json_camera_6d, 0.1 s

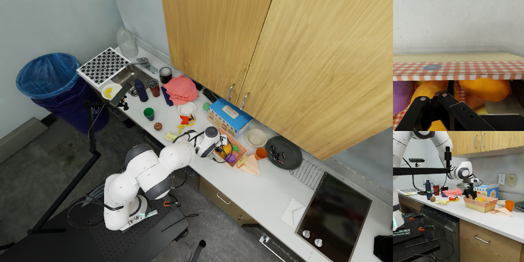R 124 117 1294, 11 34 94, -70 -64 31, 74. Camera 1277, 1 -46 -89
{"arm": {"position": [0.124, 0.117, 1.294], "rotation": [-0.704, 0.691, -0.165, -0.702, -0.640, 0.314], "gripper": 0.074}}

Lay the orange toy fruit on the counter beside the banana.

{"arm": {"position": [0.122, 0.117, 1.291], "rotation": [-0.703, 0.692, -0.166, -0.702, -0.638, 0.317], "gripper": 0.071}}
